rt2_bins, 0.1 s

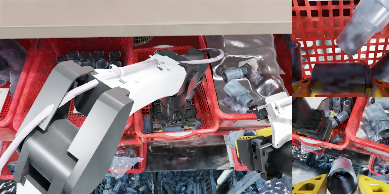R 247 -198 188, 69 24 -68, 32 -95 -1, 33. L 358 -69 42, 4 -9 -100, 4 -100 9, 56. Camera 50 14 616, 58 -2 -82, -3 -100 0

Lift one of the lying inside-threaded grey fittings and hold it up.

0 128 128 128 128 128 128 195 128 127 130 121 122 115 133
